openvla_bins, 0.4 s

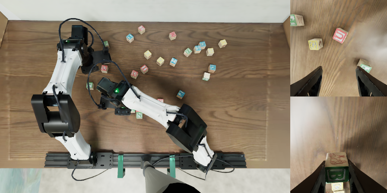R -100 49 856, -9 25 96, 2 -97 26, 30. L -242 -147 865, 1 6 100, 28 96 -6, 52. Camera 909, 1 -30 -95

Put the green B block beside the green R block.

128 130 136 125 132 127 44 128 128 128 128 128 128 132
